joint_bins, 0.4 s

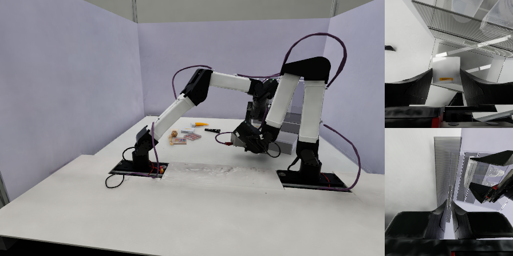R joints 69 92 15 24 70 -38, 224 -194 50, 95 -16 -26, 26 -4 97, 9. L joints -64 139 129 -44 -34 -38, 328 -180 98, 72 -18 -67, -24 -97 -1, 70. Camera -674 9 403, 94 13 -32, 14 -99 0

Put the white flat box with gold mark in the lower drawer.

128 127 128 126 128 129 0 127 139 142 125 126 126 157
